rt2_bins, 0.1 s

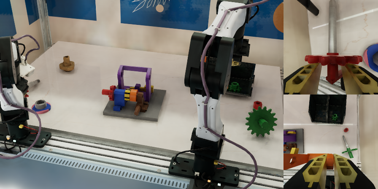R 261 -329 240, 47 0 -88, 1 -100 0, 12. L 170 425 59, 35 35 -87, -4 -92 -39, 42. Camera -816 -344 756, 82 23 -52, 27 -96 0

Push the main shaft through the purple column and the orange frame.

0 128 128 128 128 128 128 255 128 128 128 128 128 128 255
